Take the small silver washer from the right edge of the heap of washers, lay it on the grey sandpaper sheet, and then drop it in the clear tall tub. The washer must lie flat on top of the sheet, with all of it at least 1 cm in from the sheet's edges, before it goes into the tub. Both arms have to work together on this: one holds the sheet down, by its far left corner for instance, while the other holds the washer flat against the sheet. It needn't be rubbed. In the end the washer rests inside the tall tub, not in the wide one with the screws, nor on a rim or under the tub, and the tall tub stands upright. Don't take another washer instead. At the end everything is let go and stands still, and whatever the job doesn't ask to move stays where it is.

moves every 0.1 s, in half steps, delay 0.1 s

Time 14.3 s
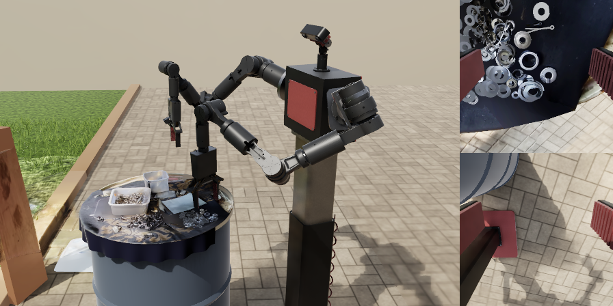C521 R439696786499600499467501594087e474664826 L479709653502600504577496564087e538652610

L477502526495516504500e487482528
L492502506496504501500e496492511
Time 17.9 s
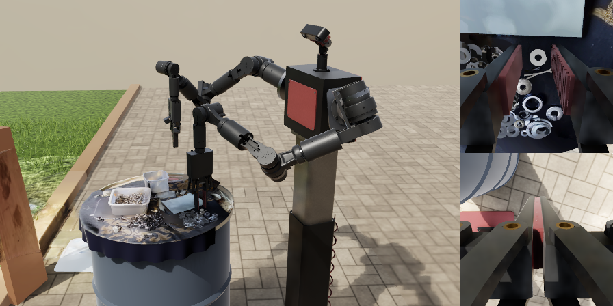C521 R439696786499600499467500594000e470656838 L475714660499600500584500555026e535648614

L502506499
L502506499
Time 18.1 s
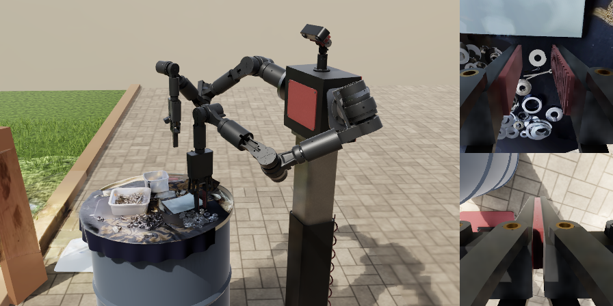C521 R439696786499600499467500594000e470656838 L475715660499600500584500555026e535648613

L500504500
L501504502
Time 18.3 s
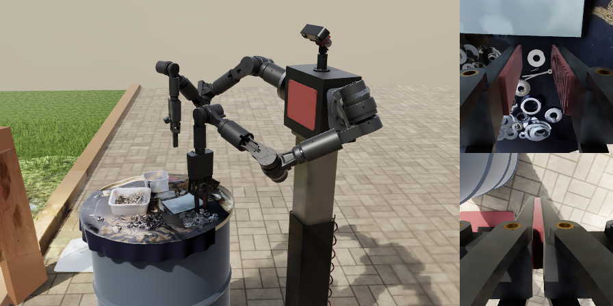C521 R439696786499600499467500594000e470656838 L475715660500600500584500555026e535648613

L500506500
L500506500
